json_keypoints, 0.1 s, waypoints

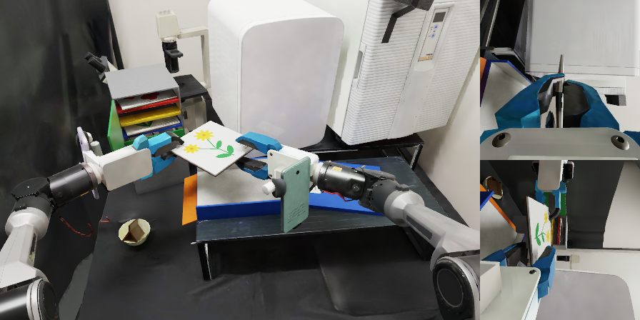R 403 -43 293, 63 77 -6, 5 4 100, 43. L 451 98 288, 65 -76 -4, 4 -3 100, 5. Camera -219 32 744, 79 -9 -61, -12 -99 -1
{"right": {"points": [327.5, -136.1, 300.1, 401.7, -44.5, 261.2, 404.7, -42.0, 324.5]}, "left": {"points": [373.3, 189.5, 293.3, 451.5, 97.9, 300.4, 450.6, 98.6, 275.4]}}

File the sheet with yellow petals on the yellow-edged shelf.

{"right": {"points": [327.8, -136.2, 299.9, 402.8, -43.6, 282.9, 403.7, -42.8, 302.9]}, "left": {"points": [372.9, 189.5, 294.2, 450.6, 97.6, 298.3, 449.8, 98.2, 278.3]}}
